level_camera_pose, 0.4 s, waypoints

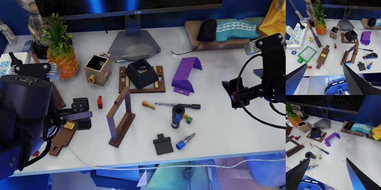R 232 393 345, -32 58 75, 92 0 39, 88. L -182 395 263, -6 66 75, 100 -1 10, 88. Camera 607, 0 80 61, 100 0 0
R558598336468558575592500539088 L455599316494566575600499510088

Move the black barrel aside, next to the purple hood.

R556598339464564568589500546088 L455598316493566575599499511088
